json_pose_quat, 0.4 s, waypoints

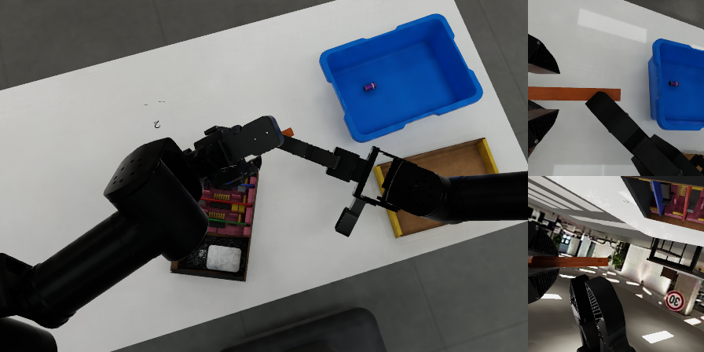R 461 -76 179, 62 78 1, -26 20 94, 12. L 461 -9 196, 28 -43 -86, -96 -14 -24, 38. Camera 209 37 1024, 23 -7 -97, -29 -96 0
{"right": {"position": [0.461, -0.076, 0.179], "rotation": [0.342, 0.117, 0.693, 0.623], "gripper": 0.012}, "left": {"position": [0.461, -0.009, 0.196], "rotation": [0.068, 0.710, -0.651, 0.259], "gripper": 0.038}}

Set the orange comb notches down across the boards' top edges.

{"right": {"position": [0.461, -0.076, 0.178], "rotation": [0.341, 0.116, 0.694, 0.624], "gripper": 0.000}, "left": {"position": [0.463, -0.016, 0.183], "rotation": [0.073, 0.707, -0.652, 0.262]}}
